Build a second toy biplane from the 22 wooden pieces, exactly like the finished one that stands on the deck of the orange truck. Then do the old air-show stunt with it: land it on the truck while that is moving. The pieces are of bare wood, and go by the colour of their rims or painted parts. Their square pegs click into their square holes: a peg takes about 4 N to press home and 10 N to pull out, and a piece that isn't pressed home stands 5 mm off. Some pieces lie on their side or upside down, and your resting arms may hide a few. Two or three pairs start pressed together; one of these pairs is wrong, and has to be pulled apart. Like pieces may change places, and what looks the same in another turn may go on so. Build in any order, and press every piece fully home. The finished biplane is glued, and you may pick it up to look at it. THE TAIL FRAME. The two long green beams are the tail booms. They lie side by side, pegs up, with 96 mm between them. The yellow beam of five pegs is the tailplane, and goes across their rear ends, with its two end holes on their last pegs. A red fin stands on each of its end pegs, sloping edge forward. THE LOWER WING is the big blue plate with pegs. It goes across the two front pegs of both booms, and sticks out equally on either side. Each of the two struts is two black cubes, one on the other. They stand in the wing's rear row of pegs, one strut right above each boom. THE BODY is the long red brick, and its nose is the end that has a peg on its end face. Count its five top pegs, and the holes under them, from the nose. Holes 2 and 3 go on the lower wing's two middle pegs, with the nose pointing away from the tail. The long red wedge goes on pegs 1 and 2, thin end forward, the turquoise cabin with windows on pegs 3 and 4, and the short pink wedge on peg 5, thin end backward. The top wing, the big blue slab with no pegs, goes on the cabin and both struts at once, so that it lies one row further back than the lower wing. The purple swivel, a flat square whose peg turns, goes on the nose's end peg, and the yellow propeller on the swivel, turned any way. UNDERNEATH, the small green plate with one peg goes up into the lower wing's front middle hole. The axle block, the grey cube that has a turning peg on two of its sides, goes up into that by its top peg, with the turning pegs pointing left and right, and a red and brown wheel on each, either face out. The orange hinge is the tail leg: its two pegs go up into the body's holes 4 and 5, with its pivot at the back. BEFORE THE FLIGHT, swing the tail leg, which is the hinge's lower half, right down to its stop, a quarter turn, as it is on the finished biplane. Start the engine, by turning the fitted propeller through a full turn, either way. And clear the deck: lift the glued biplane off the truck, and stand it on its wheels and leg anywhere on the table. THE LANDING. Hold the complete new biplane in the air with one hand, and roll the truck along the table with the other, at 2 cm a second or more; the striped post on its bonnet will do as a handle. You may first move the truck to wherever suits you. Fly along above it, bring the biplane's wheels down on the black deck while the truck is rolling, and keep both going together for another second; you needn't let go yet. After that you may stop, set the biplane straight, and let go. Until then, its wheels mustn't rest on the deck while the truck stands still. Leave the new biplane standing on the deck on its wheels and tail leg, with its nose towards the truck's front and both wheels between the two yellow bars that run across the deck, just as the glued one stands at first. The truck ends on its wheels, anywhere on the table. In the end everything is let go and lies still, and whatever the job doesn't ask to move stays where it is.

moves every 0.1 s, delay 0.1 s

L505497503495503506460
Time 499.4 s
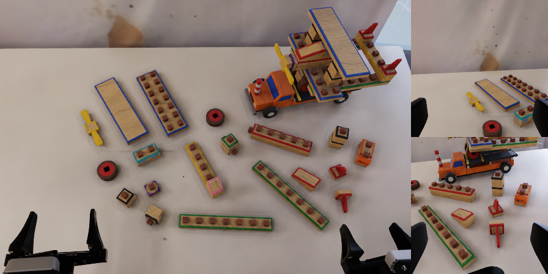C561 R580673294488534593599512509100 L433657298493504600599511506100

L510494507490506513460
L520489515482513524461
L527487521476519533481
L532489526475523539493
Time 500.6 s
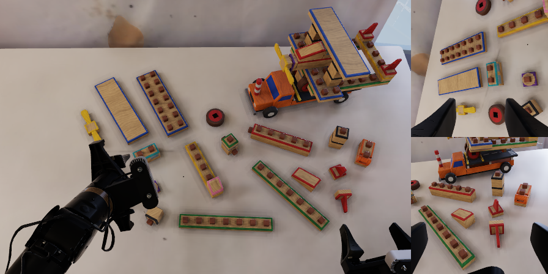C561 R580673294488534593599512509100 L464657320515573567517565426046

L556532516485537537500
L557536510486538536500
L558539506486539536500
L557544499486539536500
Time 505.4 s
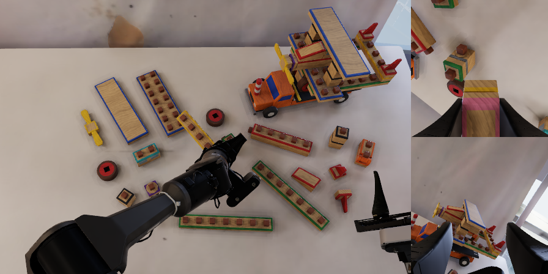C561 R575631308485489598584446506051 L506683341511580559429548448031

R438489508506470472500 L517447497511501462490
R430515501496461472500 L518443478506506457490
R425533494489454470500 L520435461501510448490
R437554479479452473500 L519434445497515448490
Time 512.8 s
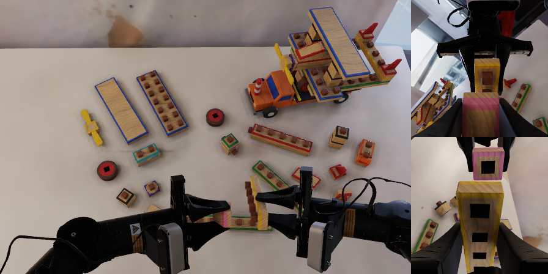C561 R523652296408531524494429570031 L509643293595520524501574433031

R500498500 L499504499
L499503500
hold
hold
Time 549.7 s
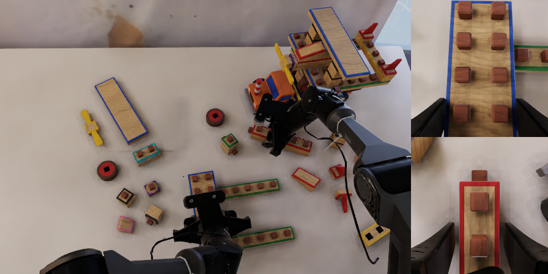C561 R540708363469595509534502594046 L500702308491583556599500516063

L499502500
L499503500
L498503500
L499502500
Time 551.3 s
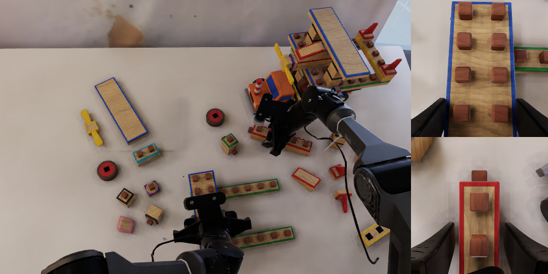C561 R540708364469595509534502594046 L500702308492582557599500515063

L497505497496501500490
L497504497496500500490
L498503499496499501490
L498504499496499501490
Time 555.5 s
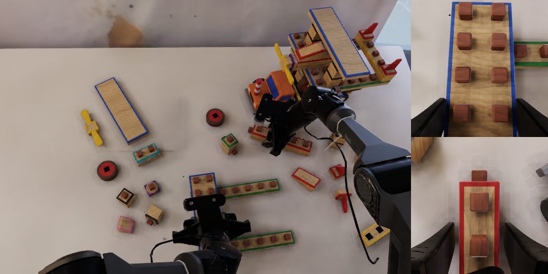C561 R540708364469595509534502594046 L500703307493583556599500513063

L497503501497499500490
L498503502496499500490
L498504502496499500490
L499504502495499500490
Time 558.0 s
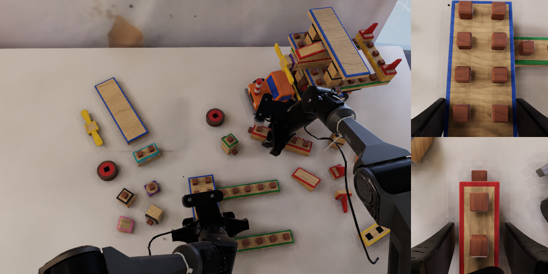C561 R540708364469595509534502594046 L499705307493586551599500514063

hold
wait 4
R500500500500500500460 L499499501501500500515
R500500500500500500460 L500498500500500500515
R499490500500501500469 L500485493500500500512
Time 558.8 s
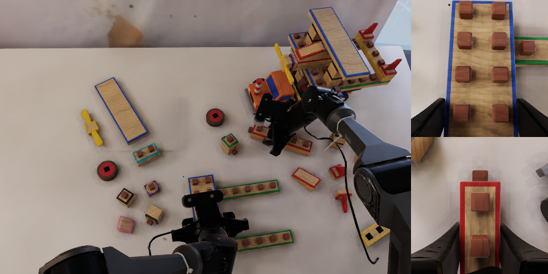C561 R540708364469595509534502594031 L499706307493586550599500514070

R498480500500503500469 L502470488
R492485500500510500469 L478461500496499500500
R485492500500516500490 L455458515492498500500
R488502500501513500490 L435462525490498499500
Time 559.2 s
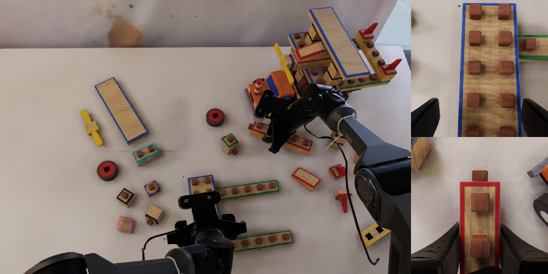C561 R539705364470595511541503591031 L495699305492588547599502514077

R492510500501508500490 L424467525490499498500
R498507500 L423469519494501495500
R502502501 L424467515498503492500
R502501500 L428464509505505491500
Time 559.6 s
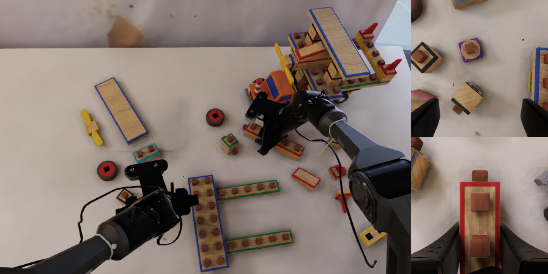C561 R536707364471595514548502588031 L468689312491593536598502518077

L431462506511506492500
L434460501518506496500
L436458498523505501500
L442459495525504506500
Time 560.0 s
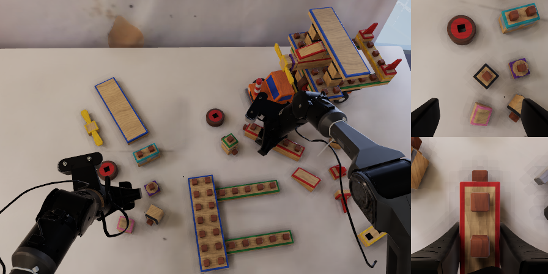C561 R536708364471595514548502588031 L444679312500590543599493515077

L448460494525503510500
L462467496520502511500
L474473497516501510500
L486480501511500506500
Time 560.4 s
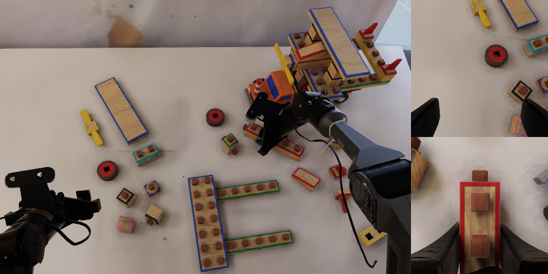C561 R536708364471595514549502587031 L427671309494579561599498512077

L493485503507500504500
L497488504506500502500
L498488504505500501500
L498488504505500502500
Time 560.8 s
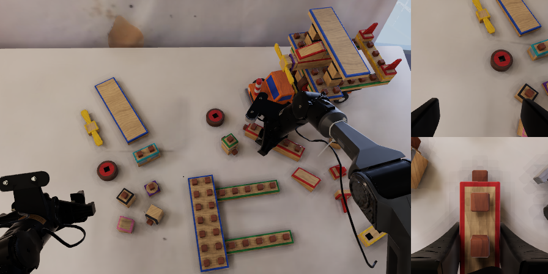C561 R536708364471595514549502587031 L425669308493577564599500511077

L499488504505500502500
L499489504505500501500
L498492503503500501500
L499495502
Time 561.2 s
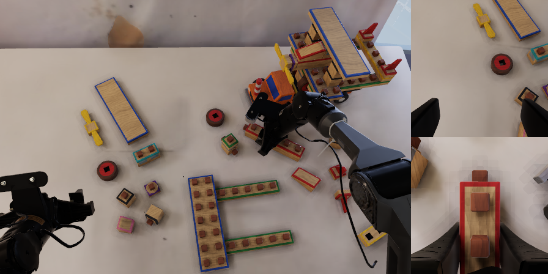C561 R536708364471595514549502587031 L425668308492575566599501512077

L500496502
L500498501
hold
hold
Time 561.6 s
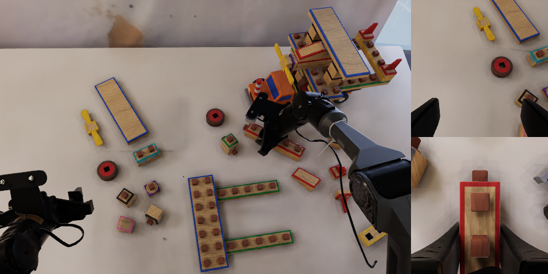C561 R536708364471595514549502587031 L425667309492574567599501511077

hold
R500499500500500500515 L508496512502504499469
R500499500500500500515 L517492524504508499469
R504487497500500500512 L535487543507515499483
R508476495 L550488556508520498500
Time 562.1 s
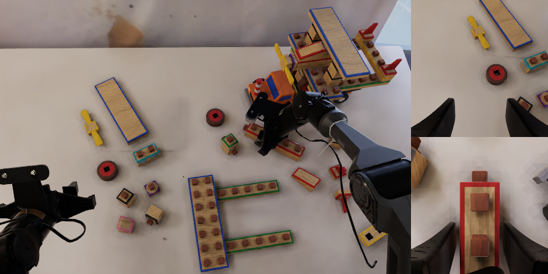C561 R536707364471595515549501587044 L428664314495571570600501506047

R519461482499502500500 L562490559508521497500
R528452470498505500500 L568492556508520497500
R537452461498511500500 L574497549507519496500
R542455458499515500500 L578500543507518496500
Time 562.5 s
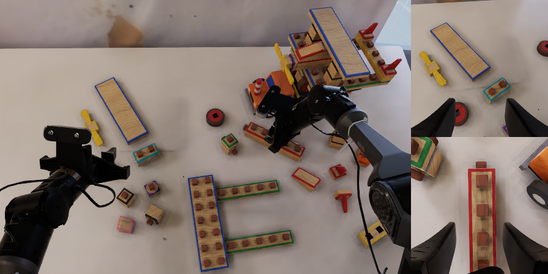C561 R542693358471594516552501586044 L448661333515565575598498482047

R546461457501519501500 L582504535506517497500
R549464456502521501500 L584507529506517498500
R550468455504524502500 L586510520506516497500
R551471456506527503500 L587513514505515497500
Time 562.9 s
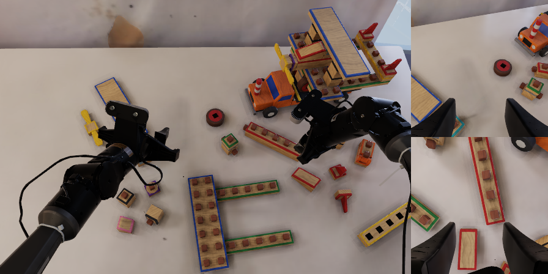C561 R558678343474594523568501573044 L475662346532558574593497462047

R552476455509531504500 L588515505505514497500
R553480454510533504500 L588516499505514497500
R554484454513537505500 L587518490505514497500
R554487453515540505500 L586519484504514497500
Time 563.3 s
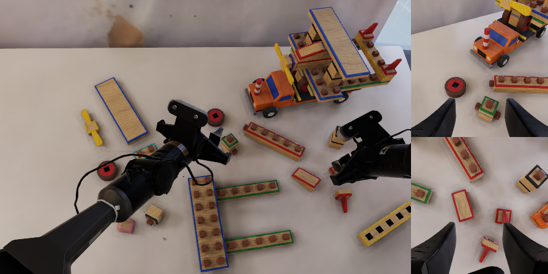C561 R575669327482590540589498545044 L505667348547553571585497447047

R550491458517540506500 L584520476504514496500
R546494463518538506500 L583521470504514496500
R535496476515529504500 L580523463504513496500
R525497486511520503500 L577524458504513497500
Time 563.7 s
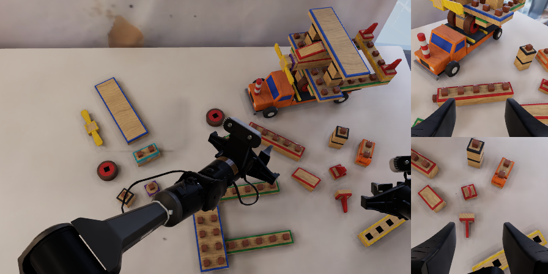C561 R592666311501579561600500498044 L536675339561547564574497432047

R514497495506511501500 L573526452504513497500
R507498500503505500500 L569526449505512497500
R503499502 L564528444505511497500
R502499503 L560529440504511497500
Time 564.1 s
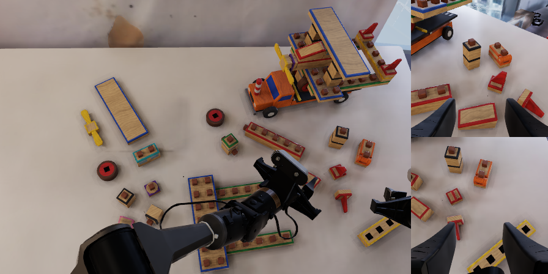C561 R595665309506576564599502489044 L558682325570542558564497424047

R501499503 L554530436504510498500
R501500502 L550531433504510498500
R501500502 L544529436504510498500
L540528441504509498500
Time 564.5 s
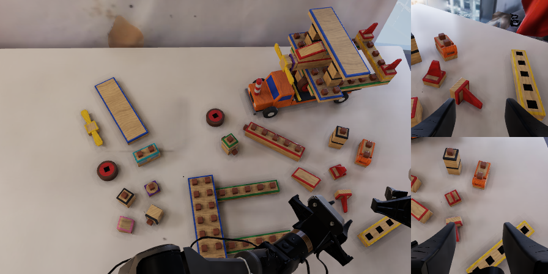C561 R596665309507576565599502488044 L576692305578538551555499416047

L532522464503506498500
L526516483502503499500
L515509495
L506505499
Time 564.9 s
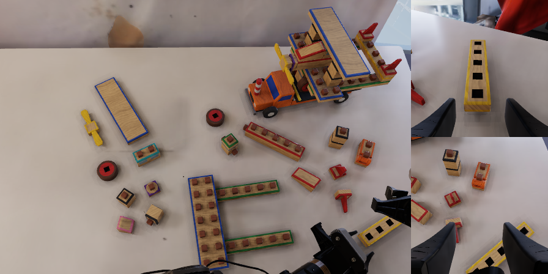C561 R596665310507575565599501488044 L587699293582534546549501413047

L501504498
L500505498
L500505498
L500505499
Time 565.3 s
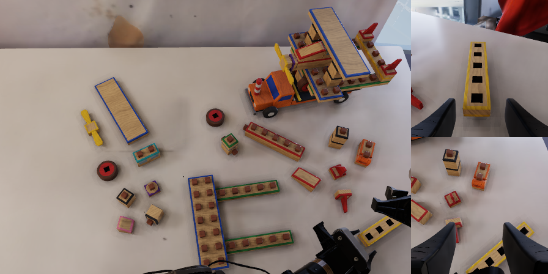C561 R596665310507575565599501488044 L588699293582534547549501413047

L500503499
L500502499
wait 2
L508504506
L517507513
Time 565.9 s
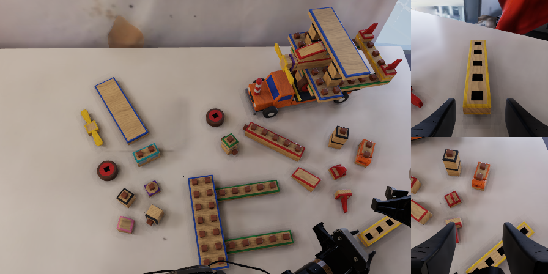C561 R596665310507575565599501488044 L588700293582534546549501413047

L522510515
L522510517500499500500
L518509515
L515507511
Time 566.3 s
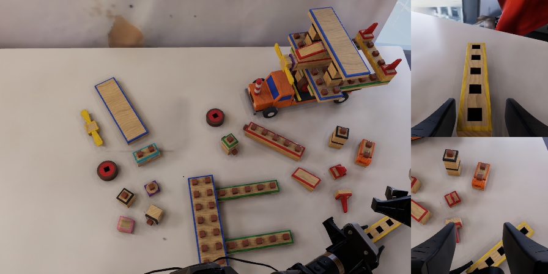C561 R596665310507575565599501488044 L596703297582534546548501413047

L509505508
L506503505
L502502503
L501501502
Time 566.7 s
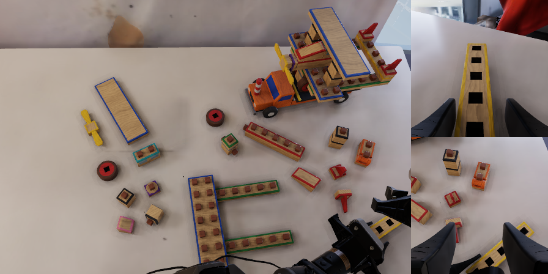C561 R596665310507575565599501488044 L599705299582534546549501413047

L500500502
L500500502
L499500502
L499500502
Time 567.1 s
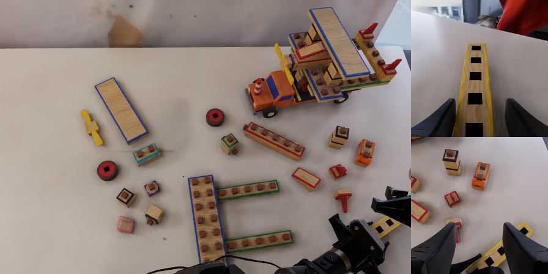C561 R596665310507575565599501488044 L599705299582534546549501413047

hold
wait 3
L499500501
L499500502
L499500502
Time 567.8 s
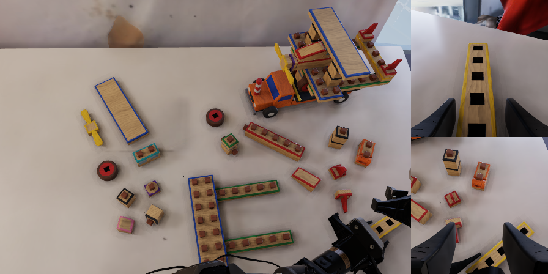C561 R596665310507575565599501488044 L599705300582534546549501413047

hold
hold
hold
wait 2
R513496503503503494506 L500500499501500500460
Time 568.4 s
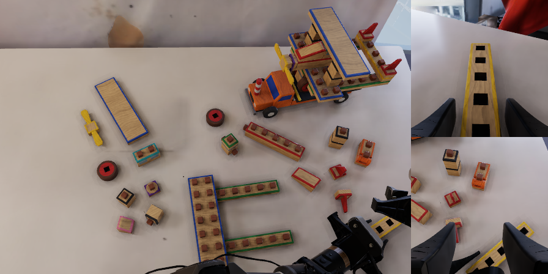C561 R596665310507575565599501488044 L599705301582534547549501413047

R526493507505505489506 L500500500501500500460
R544479516511507477500 L497487498501500500468
R557467523517507468500 L494473496501500500470
R546454534522498463500 L473466485500500500470
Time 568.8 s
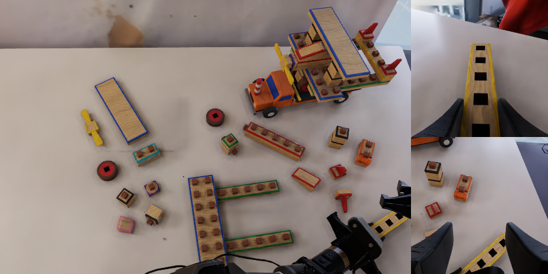C561 R605661313522567571598486484050 L598704300581535547549501413031

R529446541525488460500 L454462477499499499470
R507442541525480459500 L449465503486491494490
R493441537525477458500 L454468531474484491490
R465457530521469465500 L459467556467479487490
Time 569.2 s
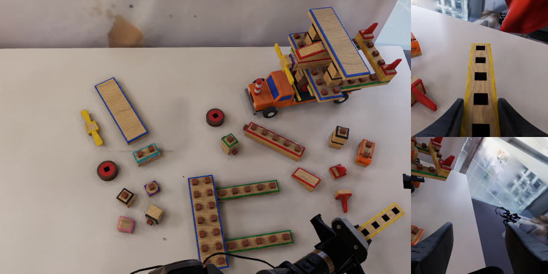C561 R614644325534532589585449485050 L584694298579539547553494415031

R443473525516462471500 L457469571464476486490
R426498513506457482500 L455469571464476484490
R420514502498455489500 L454469565465477483490
R424530489490457496500 L453465559467477480490
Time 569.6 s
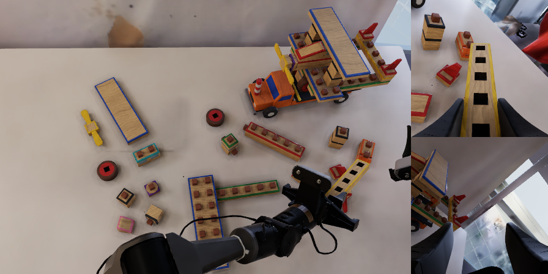C561 R596637332500510600565425507050 L570684320572546552569457442031

R429539479485459500500 L451461555468478479490
R437545468480462503500 L449456549467478476490
R442546460477464504500 L446452545467479475490
R447536463481469505500 L448446533463481471490
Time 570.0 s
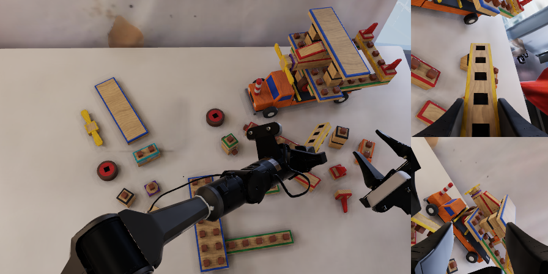C561 R573648325454524586550427547050 L552673338568550553566427484031

R449526470485473506500 L451442522460483468490
R462514486491483506500 L469450491454491471490
R474508497495491505500 L487459466450499475490
R488505502497498503500 L504479445452506485490
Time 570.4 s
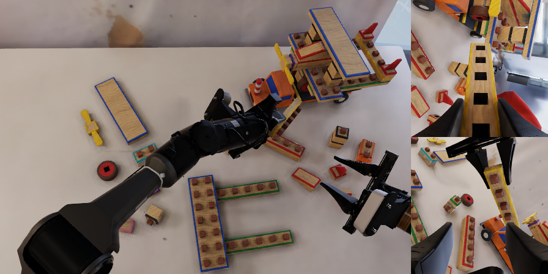C561 R558656315431532565535437569050 L537657344574551544539414534031

R497503504 L515494434457511494490
R502502505499503501500 L514502445470510500490
R503502504 L511504459481508502490
R503502504 L508501478491505502490
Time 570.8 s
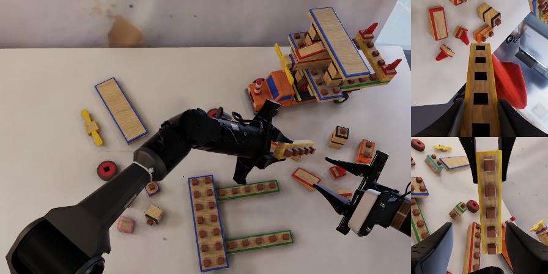C561 R555656315429532563535438571050 L539655326580558514536434566031

R503502503 L506498490497503500490
R502501502 L505496496
L504497497
L504497497
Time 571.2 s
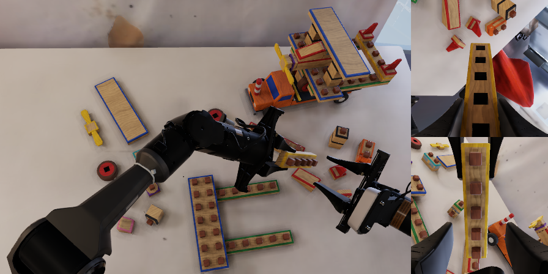C561 R556656316430532564537439570050 L540655322580560509538439569031

L505497497
L504497498
L503498498
L502499499
hold
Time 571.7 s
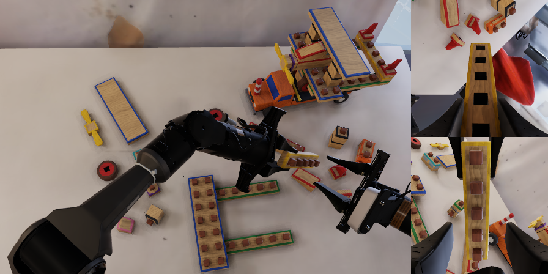C561 R556656316430532564537439570050 L541654322580559508539438568031

hold
hold
hold
R491504506
R482507512501501500500
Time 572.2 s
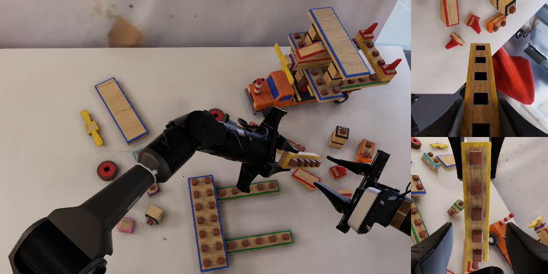C561 R555656316430532564537439570050 L541654322580559508539438568031

R479508517
R481508519501503500500
R485506517
R488503515
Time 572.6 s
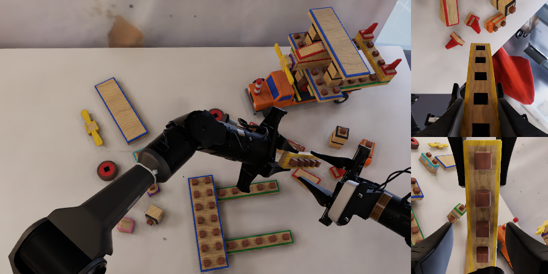C561 R549660321431532564537440570050 L541654322580559508539438568031

R492500511
R495498508
R497496505
R498496504
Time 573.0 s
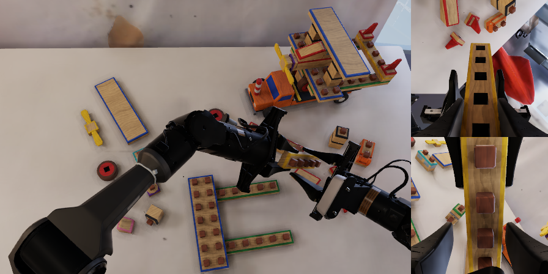C561 R546662324432533565538440570050 L541654322580559508539438568031

R499495503
R499495502
R499495502
R500495502
R500496502
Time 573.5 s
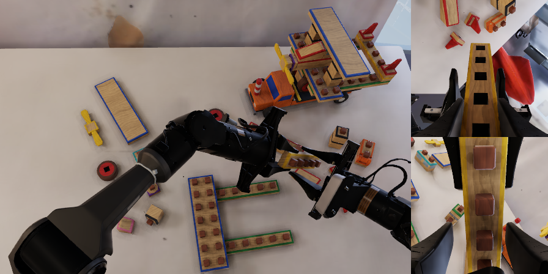C561 R546662324432532565538440570050 L541654322580559508539438568031

R500497501
hold
hold
hold
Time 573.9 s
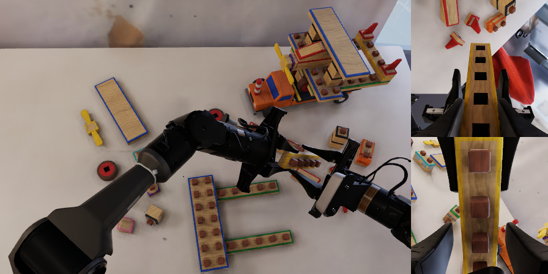C561 R546661325432532566538439569050 L541654322580559508539438568031

hold
R499500499500499500460
R499500499500499500460
R499500499500500500464
R499500499500499500469
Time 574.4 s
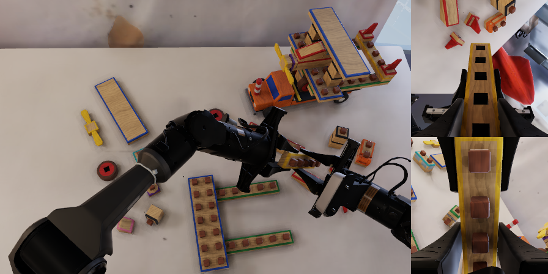C561 R546661325432532566538439569031 L541654322580559508539438568031

R500500499500499500469
R500500500500500500469
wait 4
L500500500500500500515
L500500500500500500515
L500500500500500500512
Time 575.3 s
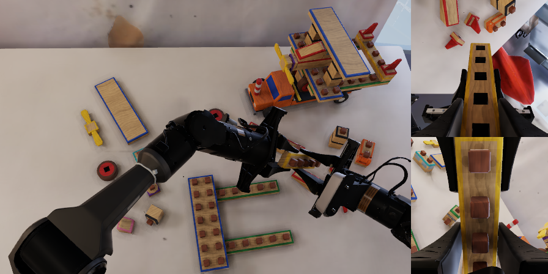C561 R546661325432532566538439569031 L541654322580559508539438568038

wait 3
L497498500
L494496499
L488492499
L483488498
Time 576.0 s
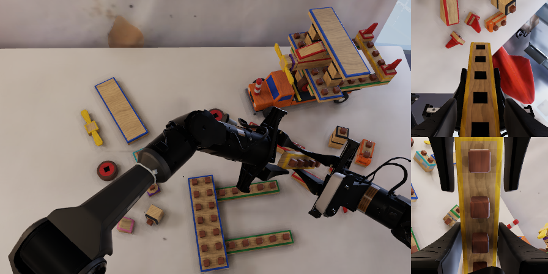C561 R546661325432532565538439570031 L541654321580559508539438568045

L478486498
L476487498
L478490498
L480493499
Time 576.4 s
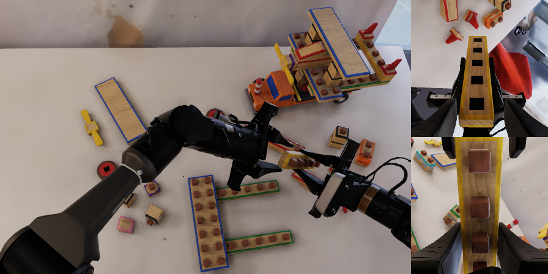C561 R546661325432532565538439570031 L536648320581558507539437568045

L486497500
L491501500
L494503500
L494503500
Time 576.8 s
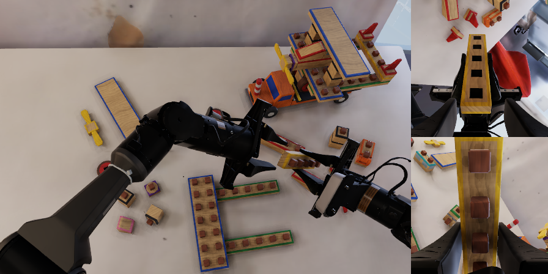C561 R546661325432532565538439570031 L533646320581558507538437568045

L494503500
L494504500
L495503501
L497502501
